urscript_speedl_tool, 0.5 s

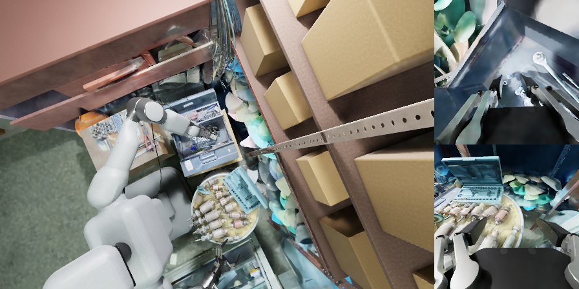R 90 1096 -469, 61 58 55, 65 3 -76, 100. L 1 1355 186, 49 87 6, -38 28 -88, 36. Camera 1230, 0 100 8, 100 0 0

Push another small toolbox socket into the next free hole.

speedl(in_tool([0.000, 0.000, 0.000, 0.00, 0.00, 0.00]), a=5) # right
rq_move(0) # right
speedl(in_tool([-0.016, 0.000, 0.040, 0.00, 0.00, -0.01]), a=5) # left
rq_move(176) # left
